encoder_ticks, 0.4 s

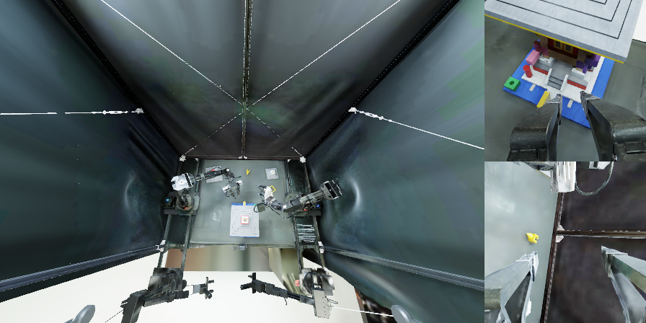R joints 19 -21 30 -62 63 9, 54 -106 296, 62 62 -49, 49 18 85, 63. L joints 29 14 11 -60 80 110, 24 44 175, -78 -34 -52, -43 90 5, 18. Camera -180 15 1234, 43 -1 -90, 1 -100 1
2269,1808,2386,1339,2768,2151,63,2377,2204,2176,1371,2958,3302,18

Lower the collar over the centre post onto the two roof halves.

2195,1884,2337,1412,2856,2499,64,2377,2204,2176,1371,2958,3303,19
